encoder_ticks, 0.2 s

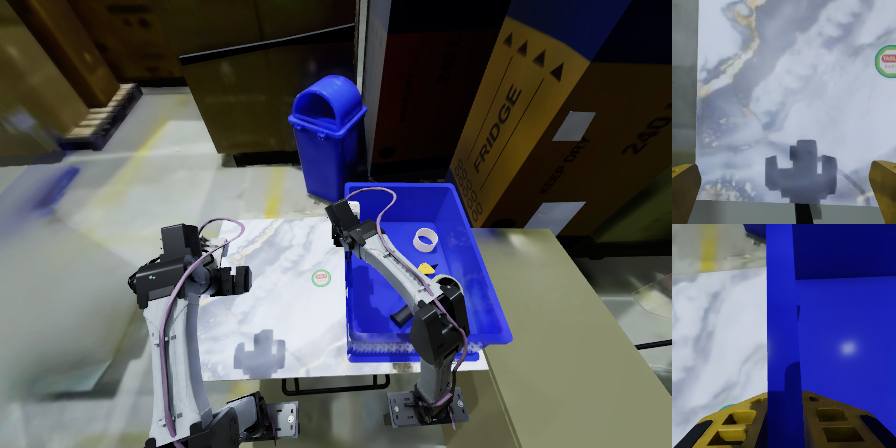R joints 28 108 100 -46 20 26, 457 -52 208, 65 -4 -76, -7 -100 -1, 14. L joints 13 77 97 -84 5 11, 271 277 293, 43 1 -90, 1 -100 0, 94. Camera -47 16 889, 62 -4 -78, -7 -100 -1
2369,3276,3187,1527,2276,2340,14,2195,2927,3146,1092,2104,2171,94

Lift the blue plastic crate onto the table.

2403,3315,3234,1534,2286,2365,0,2195,2927,3146,1092,2104,2171,94
